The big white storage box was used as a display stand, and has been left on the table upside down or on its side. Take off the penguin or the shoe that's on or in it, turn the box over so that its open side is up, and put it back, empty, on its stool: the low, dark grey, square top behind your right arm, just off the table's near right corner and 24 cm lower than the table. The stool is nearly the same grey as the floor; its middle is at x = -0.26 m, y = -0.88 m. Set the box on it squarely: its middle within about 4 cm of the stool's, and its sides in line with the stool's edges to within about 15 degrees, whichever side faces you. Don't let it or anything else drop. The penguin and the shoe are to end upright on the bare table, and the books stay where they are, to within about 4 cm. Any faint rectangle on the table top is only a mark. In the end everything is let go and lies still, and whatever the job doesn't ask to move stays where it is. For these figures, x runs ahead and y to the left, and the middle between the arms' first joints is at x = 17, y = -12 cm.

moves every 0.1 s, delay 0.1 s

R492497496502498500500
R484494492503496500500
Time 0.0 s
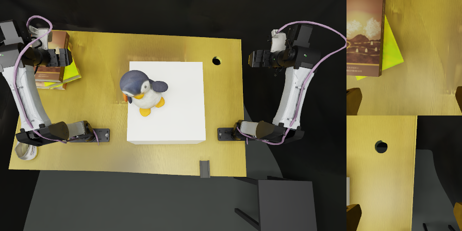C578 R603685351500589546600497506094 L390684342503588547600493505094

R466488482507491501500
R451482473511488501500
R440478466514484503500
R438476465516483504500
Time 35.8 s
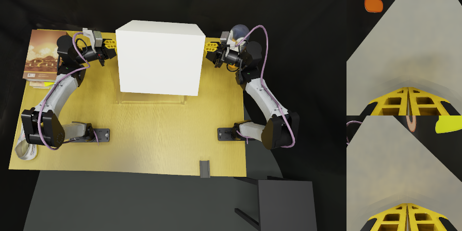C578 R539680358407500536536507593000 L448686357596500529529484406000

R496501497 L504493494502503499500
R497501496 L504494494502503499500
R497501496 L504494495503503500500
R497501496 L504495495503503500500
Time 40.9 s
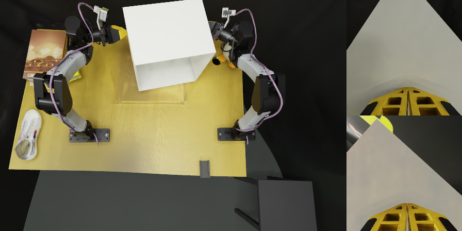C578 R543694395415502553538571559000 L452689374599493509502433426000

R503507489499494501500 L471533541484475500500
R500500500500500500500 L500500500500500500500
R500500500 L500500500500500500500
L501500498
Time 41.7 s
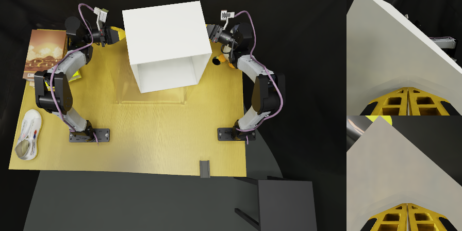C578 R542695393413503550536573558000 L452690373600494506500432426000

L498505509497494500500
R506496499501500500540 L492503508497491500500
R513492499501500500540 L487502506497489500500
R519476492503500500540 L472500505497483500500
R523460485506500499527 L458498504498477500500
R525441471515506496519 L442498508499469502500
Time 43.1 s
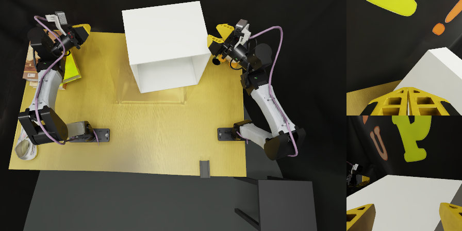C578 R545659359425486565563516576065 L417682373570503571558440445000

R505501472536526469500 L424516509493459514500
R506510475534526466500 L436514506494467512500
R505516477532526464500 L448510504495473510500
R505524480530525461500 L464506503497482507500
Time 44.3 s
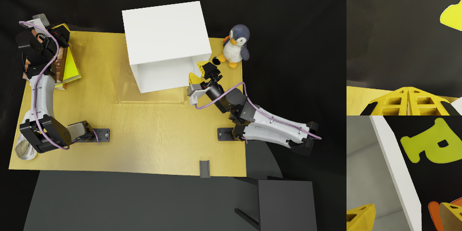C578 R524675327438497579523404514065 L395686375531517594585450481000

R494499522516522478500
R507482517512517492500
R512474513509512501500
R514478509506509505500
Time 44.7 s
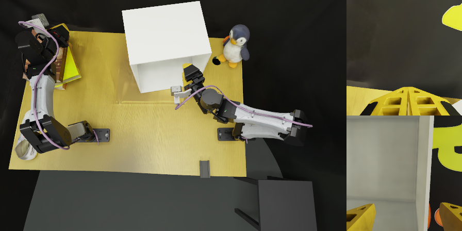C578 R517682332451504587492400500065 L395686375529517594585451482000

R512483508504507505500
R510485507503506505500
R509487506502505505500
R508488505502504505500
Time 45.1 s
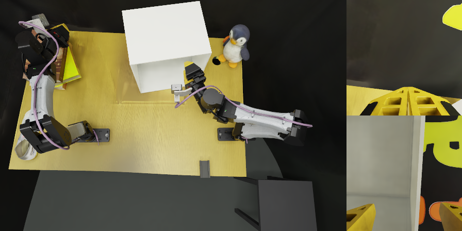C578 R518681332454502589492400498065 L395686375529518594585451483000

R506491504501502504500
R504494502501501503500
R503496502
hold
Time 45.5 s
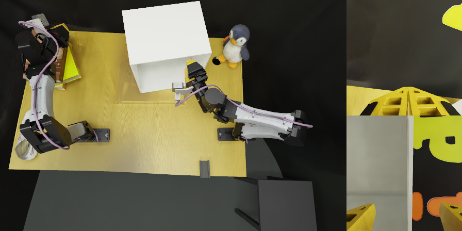C578 R519679333456499590496400496065 L395686375529518594585451483000

hold
hold
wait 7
R498501506499500500491
R496500513499500500491
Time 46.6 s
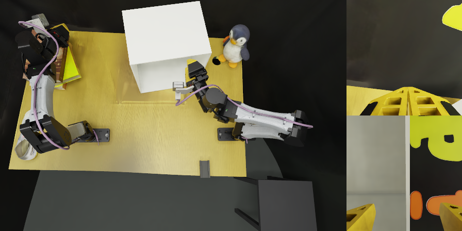C578 R519678333456498590497400496063 L395686375529518594585451483000

R492499525499500500494
R487500533
R485502536
R484502533499497500500
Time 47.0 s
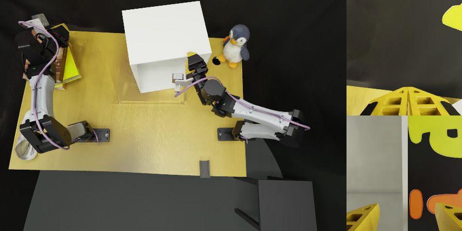C578 R519677343460499592496400497056 L395686375529518594585451483000

R485500524500496501500
R487498517500496502500
R490498508500496502500
R492498503500497502500
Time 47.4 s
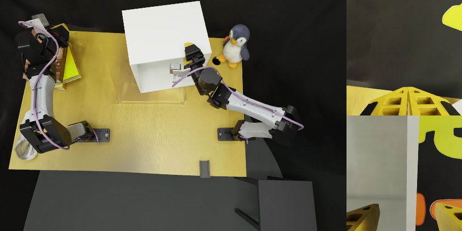C578 R517678351459500591495400498056 L395686375529518594585451483000

R493499500500497502500
R493500500
R494501500
R495501501
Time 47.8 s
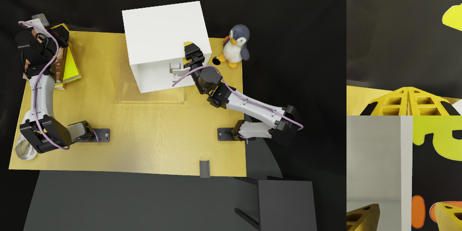C578 R516678351457499590496400497056 L395686375529518594585451483000

R496501501
R497500500
hold
hold
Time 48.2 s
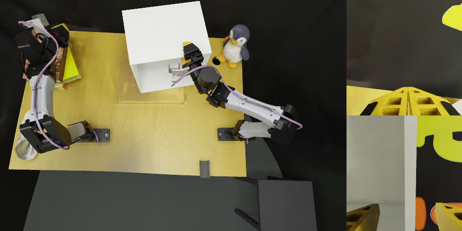C578 R515678351457499590496400497056 L395686375530518594585451482000

hold
hold
hold
R500501500500500499460
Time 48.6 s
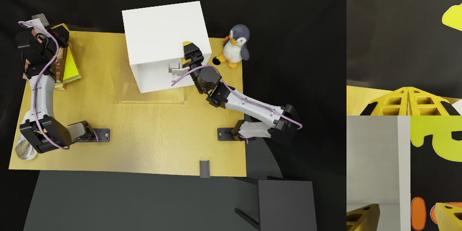C578 R515677351457499590497400497056 L395686375530518594585451482000

R500501500500500499460
R500501500500500499462
R500501500500500499482
R500501500500500500495
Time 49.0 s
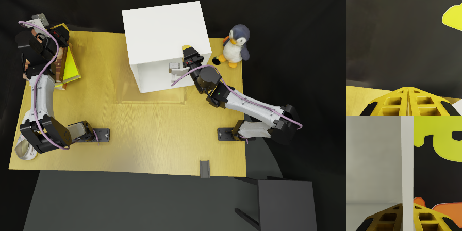C578 R515678352457499590497400498005 L395686375530518594585451482000

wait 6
R501495500501500502496
R502489499502500504496
R506469496506500511496
R510449494510500518496
R520417488517500530496
R529386482523500542496
R540362475528499551496
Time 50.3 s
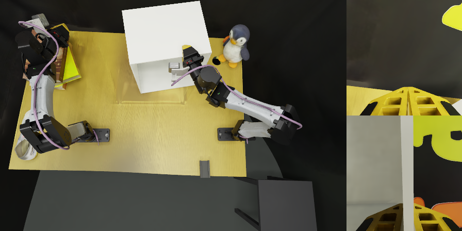C578 R515677352457498590498400497005 L395686375530518594585451482000

R551336468534499561496
R560320463537498567496
R567305457540497573496
R567308458540497572496
R572302454541496574496
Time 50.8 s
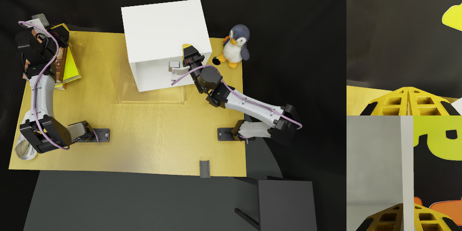C578 R515674352457495590501400495005 L395686375530518594585451482000

R571309454540496571496
R576306449541495573496
R575314449539495570496
R579314445540494572496
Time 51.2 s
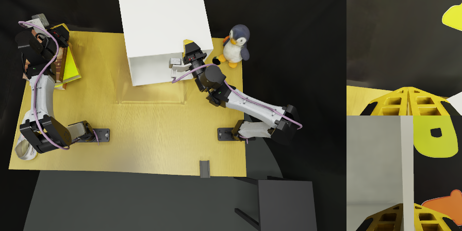C578 R516667351458486590510401489005 L395686375530518594585451482000

R584315441540493574496
R591321437540493577496
R597327433539493579496
R605335429539492583496
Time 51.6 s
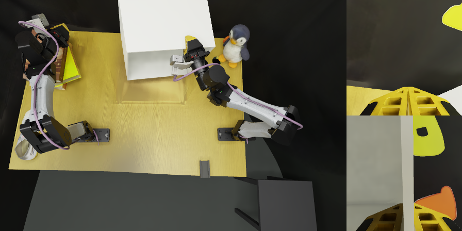C578 R517660351459478589518403485005 L395686375530518594585451482000

R612343425538492586496
R621348421539490590496
R620351421538490589496
R628356417539489593496
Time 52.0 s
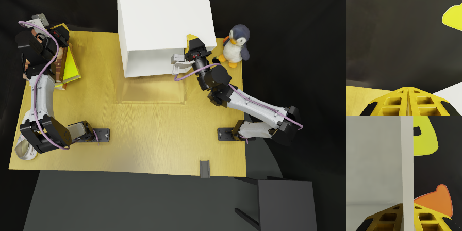C578 R518657350460475588521404483005 L395686375530518594585451482000

R627358417539489592496
R636362413540488596496
R635364414540488596496
R634366414540488595496
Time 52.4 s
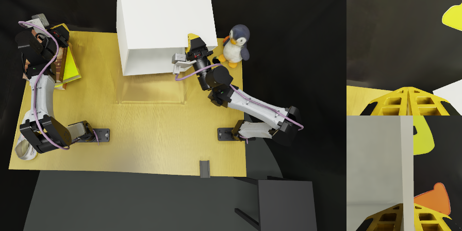C578 R518656350461473588523405481005 L395686375530518594585451482000

R633368415539487594496
R642372411541486598496
R641373411541486597496
R640375411540486597496
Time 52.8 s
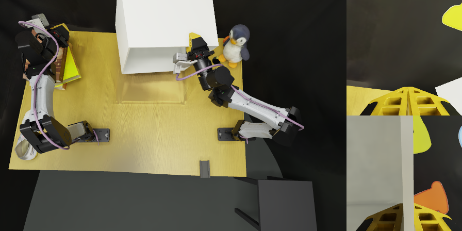C578 R519654349462471588526405480005 L395686375530518594585451482000

R640376412540486596496
R648380409542484600496
R648382409541484599496
R647383409541484599496
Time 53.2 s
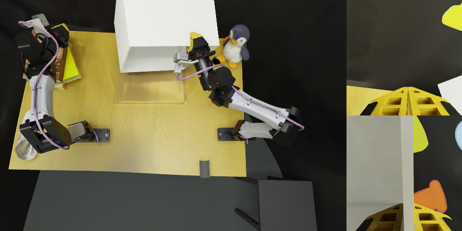C578 R520653349463470588528406479005 L395686375530518594585451482000

R646384410541484598496
R655389407543482602496
R654390407542482601496
R653391407542482601496
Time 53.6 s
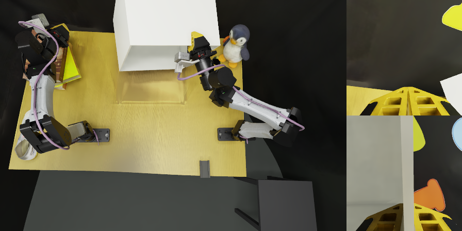C578 R521651349464468587530407478005 L395686375530518594585451482000

R652393408542482600496
R652393408542482599496
R660398406543480603496
R659398407543480602496
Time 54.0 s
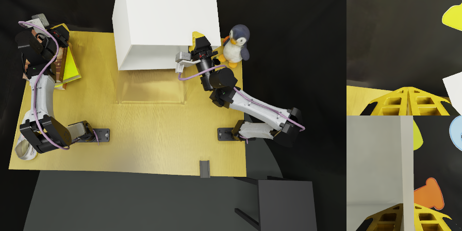C578 R522651348464467587532408478005 L395686375530518594585451482000

R658398407543480602496
R657398407543480602496
R657398407543480601496
R657398408543481601496
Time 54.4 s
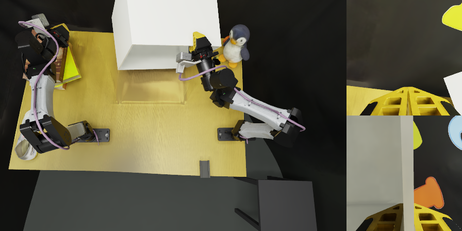C578 R522651348465466587533408478005 L395686375530518594585451482000

R656398408542481601496
R656398408542481600496
R655398409542481600496
R663402407543479604496
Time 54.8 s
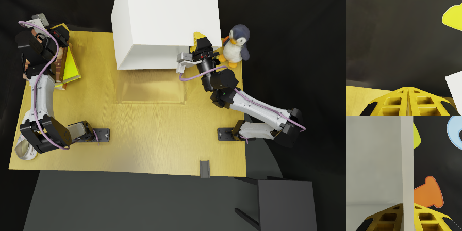C578 R523651348465465587534409477005 L395686375530518594585451482000

R663402407543479603496
R662402407543479603496
R662403408543479603496
R661403408543479602496
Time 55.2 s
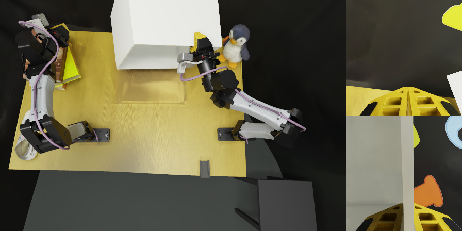C578 R523650348466465587535409477005 L395686375530518594585451482000

R661403408543479602496
R660403408543479601496
R660403409543480601496
R659403409543480601496
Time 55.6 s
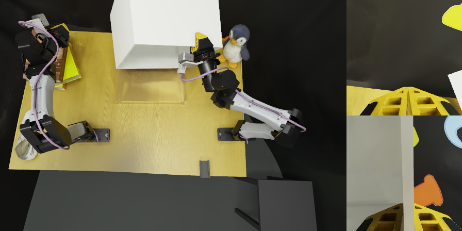C578 R524650347466464587537410477005 L395686375530518594585451482000

R659403409543480600496
R666408409543478604496
R666408409543478604496
R665408409543478603496
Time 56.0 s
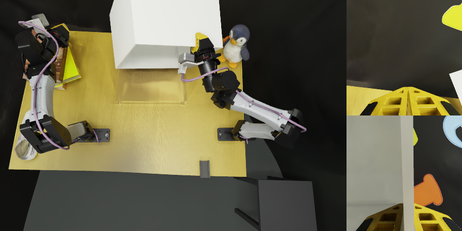C578 R524650347466463587538410477005 L395686375530518594585451482000

R665408409543478603496
R664408409543478603496
R663408409543478602496
R663408409543479602496
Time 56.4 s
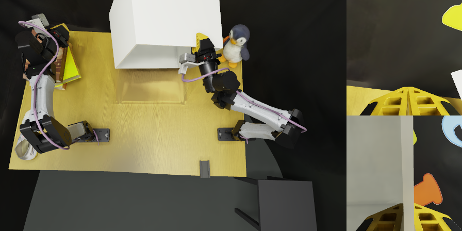C578 R525650347467463587539411477005 L395686375530518594585451482000

R662408410543479601496
R662408410543479601496
R669413409543477605496
R669413409543477605496
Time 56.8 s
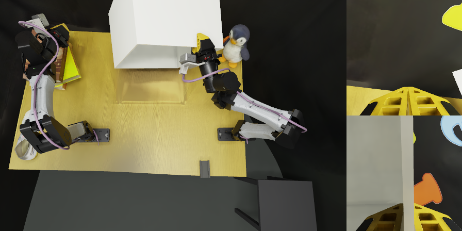C578 R525650346467462586540412477005 L395686375530518594585451482000

R668413410543477604496
R668413410543477604496
R667413410543477603496
R667413410543478603496
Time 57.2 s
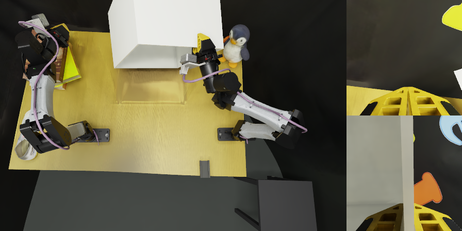C578 R526650346467462586541412476005 L395686375530518594585451482000

R666413410543478603496
R666413411543478602496
R665413411543478602496
R665413411543478602496
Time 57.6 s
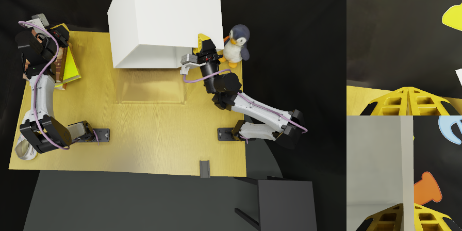C578 R526650346468461586543413476005 L395686375530518594585451482000

R673418411542477606496
R673418411542477605496
R672418412542477605496
R672418412542477605496
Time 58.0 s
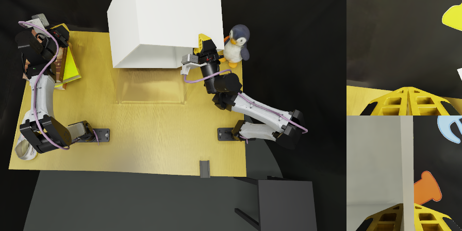C578 R527650346468460586544413476005 L395686375530518594585451482000

R671418412542477604496
R670418412542477604496
R669418412542477604496
R669418412542477603496
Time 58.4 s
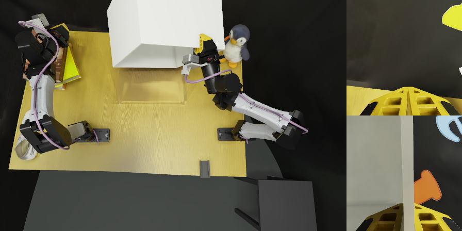C578 R527650346469460586545414476005 L395686375530518594585451482000

R668418412542477603496
R676422412542476607496
R676422412542476607496
R675422412542476606496
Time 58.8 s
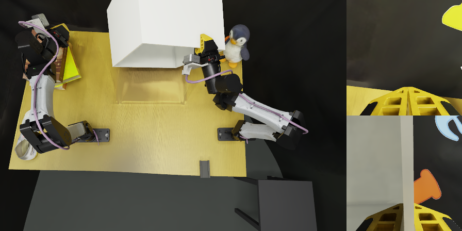C578 R528650346469459586546414476005 L395686375530518594585451482000

R674422412542476606496
R674423412542476605495
R673422412542476605495
R672422412542476605496
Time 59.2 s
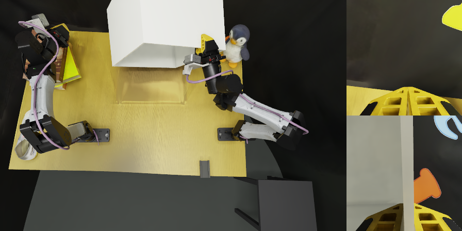C578 R529650346470459586547415476005 L395686375530518594585451482000

R671422412543476604495
R671422412543476604495
R670422412543476604496
R679426412543475608495
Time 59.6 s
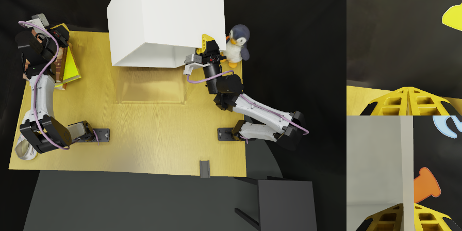C578 R530650345470459586548416476005 L395686375530518594585451482000

R678427412543475608495
R678426412543475607495
R677426412543475607495
R676426412543475607495
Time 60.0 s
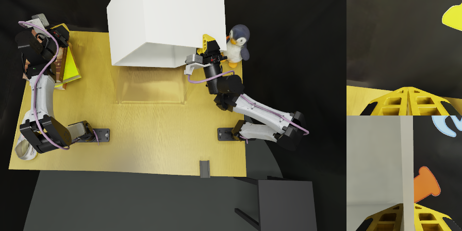C578 R530650345471458586549416476005 L395686375530518594585451482000

R676426412543475606495
R675426412543475606495
R674426412543476606495
R674426412543476605495
